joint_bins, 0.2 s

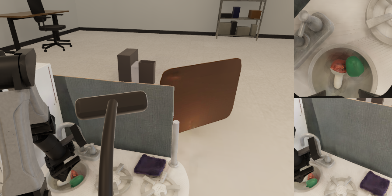R joints 33 112 44 -9 19 75, 266 156 32, 35 -16 -92, -67 -73 -13, 65. Camera -190 -291 616, 86 23 -45, 25 -97 0

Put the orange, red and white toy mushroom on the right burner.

128 129 128 128 128 127 228
